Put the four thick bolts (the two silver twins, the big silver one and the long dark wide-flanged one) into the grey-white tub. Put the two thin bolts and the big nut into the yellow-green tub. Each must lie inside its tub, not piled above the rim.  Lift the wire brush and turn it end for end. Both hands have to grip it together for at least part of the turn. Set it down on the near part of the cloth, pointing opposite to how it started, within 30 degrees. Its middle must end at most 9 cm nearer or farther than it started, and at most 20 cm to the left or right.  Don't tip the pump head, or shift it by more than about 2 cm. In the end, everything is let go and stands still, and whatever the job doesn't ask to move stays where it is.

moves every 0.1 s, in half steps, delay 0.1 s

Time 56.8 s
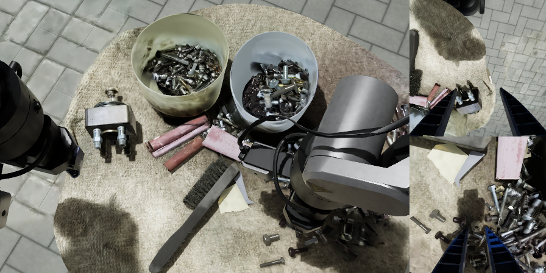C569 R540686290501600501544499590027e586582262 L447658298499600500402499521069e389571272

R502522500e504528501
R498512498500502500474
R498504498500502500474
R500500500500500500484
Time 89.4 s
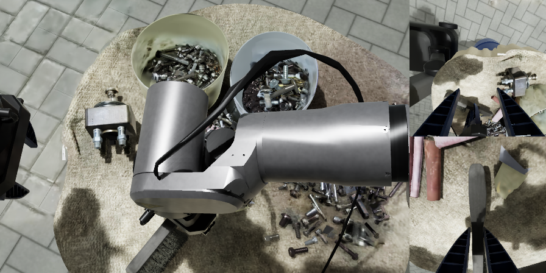C569 R490684287500600499578499438020e551588275 L442653296509600500504499600060e381573263

R500510500
R502512502
R502514502
R502514500
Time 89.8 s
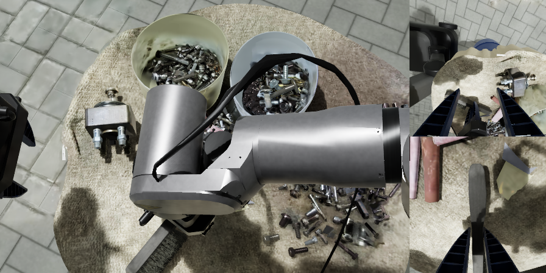C569 R489686287500600499578499438020e550589275 L441653296509600500504499600060e381573262

R502508500
hold
hold
hold
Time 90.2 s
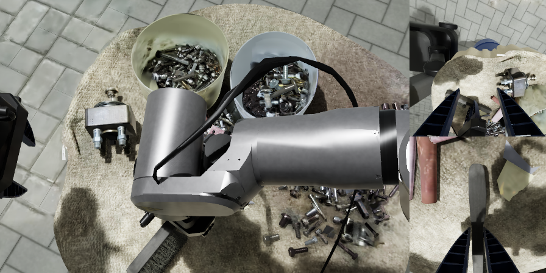C569 R490687287500600499579499438020e550590275 L441653296509600500504499600060e381573262

R500500502500500500521
R500500502500500500521
R500500500500500500517
hold
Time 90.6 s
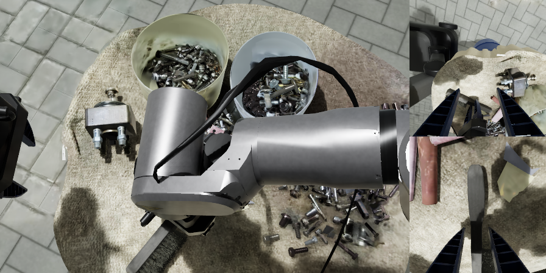C569 R490687287500600499578499438038e550590275 L441653296509600500504499600060e381573262

hold
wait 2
R500474502
R501446504
R501414514
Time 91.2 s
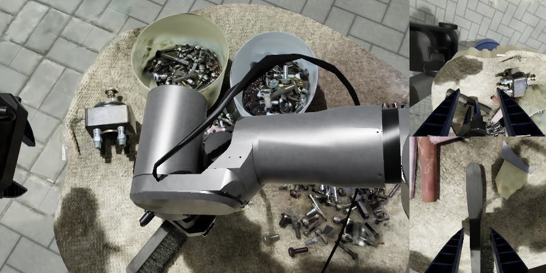C569 R490684286500600498578499438039e551588275 L441653296509600500504499600060e381573262

R502398516
R502410516
R501428514
R500462508
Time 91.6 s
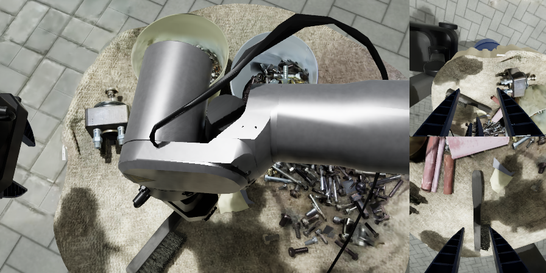C569 R490667288500600498578499438039e553579274 L441653296509600500504499600060e381573262

R499486506
hold
hold
hold
